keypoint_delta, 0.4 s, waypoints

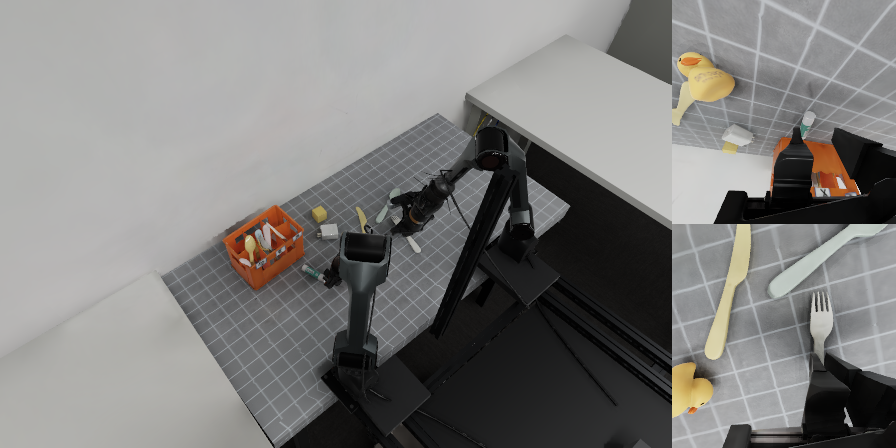R 225 1183 881, -12 97 23, 90 1 43, 12. L -11 1134 701, -42 87 27, -53 1 -85, 42. Camera 1197, 0 79 61, 100 0 0

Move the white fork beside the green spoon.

R500500500476500488523500510 L496505501497500495502501503
